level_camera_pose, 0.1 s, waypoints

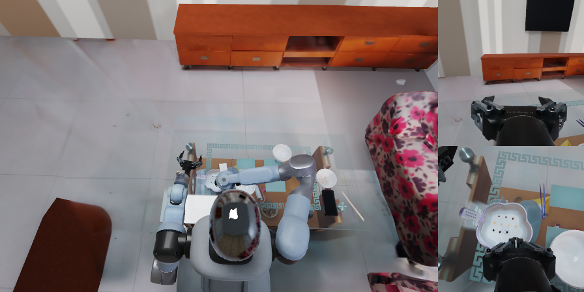R 29 1339 483, -5 96 29, 99 1 15, 5. L -144 1238 639, 18 28 94, 98 0 -19, 103. Camera 1384, 1 88 48, 100 -1 0
R507835371495596529599501515005 L464809410518528594598500481103

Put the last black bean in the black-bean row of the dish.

R507836372496596529599500514001
